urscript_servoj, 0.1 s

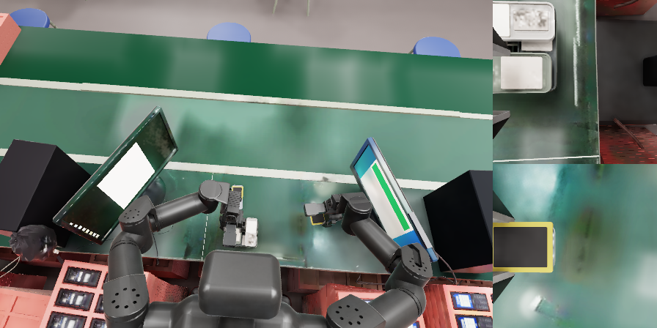R joints -44 -55 75 -82 11 14 61, 421 -329 52, -2 8 -100, 98 20 0, 47. L joints -52 25 -82 -81 -33 -34 -78, 335 53 85, -17 1 -99, 0 100 1, 56. Camera 57 -6 1314, 42 2 -91, 8 -100 2
servoj([-0.7727, -0.9573, 1.3056, -1.4361, 0.1911, 0.2469, 1.0653]) # right
rq_move(142) # right
servoj([-0.9038, 0.4413, -1.4389, -1.4097, -0.5747, -0.5927, -1.3613]) # left
rq_move(120) # left

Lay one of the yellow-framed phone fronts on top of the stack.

servoj([-0.7772, -0.9723, 1.2974, -1.5588, 0.1930, 0.3606, 1.0904]) # right
rq_move(184) # right
servoj([-0.8975, 0.5057, -1.4286, -1.4845, -0.5639, -0.5870, -1.3740]) # left
rq_move(121) # left
